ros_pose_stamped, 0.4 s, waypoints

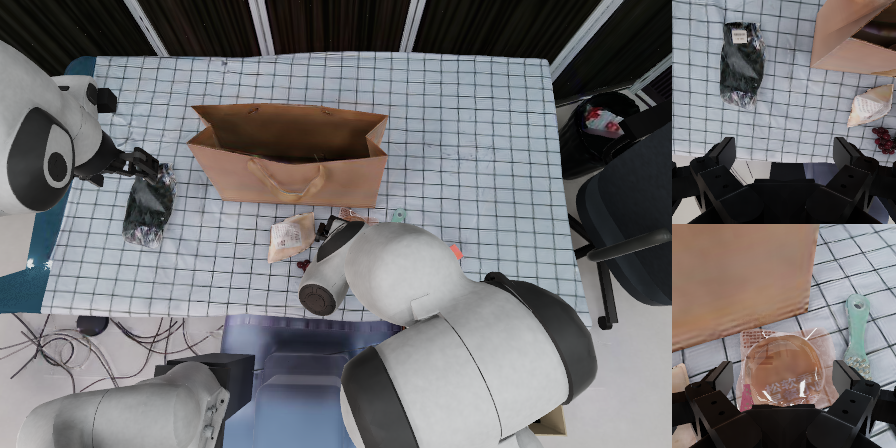R 394 -109 54, 58 -19 -79, -32 -95 0, 85. L 394 295 359, 0 0 -100, 10 -100 0, 85. Camera 153 -82 1026, 26 1 -97, 4 -100 0
right_pose: {position: {x: 0.3937, y: -0.1090, z: 0.0542}, orientation: {x: 0.934, y: -0.153, z: 0.319, w: 0.051}}
right_gripper: {position: 0.0846}
left_pose: {position: {x: 0.3937, y: 0.2953, z: 0.3588}, orientation: {x: -0.999, y: -0.049, z: -0.001, w: 0.002}}
left_gripper: {position: 0.0850}

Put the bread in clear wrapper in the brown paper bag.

right_pose: {position: {x: 0.3999, y: -0.1120, z: 0.0219}, orientation: {x: 0.934, y: -0.154, z: 0.320, w: 0.052}}
right_gripper: {position: 0.0850}
left_pose: {position: {x: 0.3939, y: 0.2953, z: 0.3588}, orientation: {x: -0.999, y: -0.049, z: -0.001, w: 0.002}}
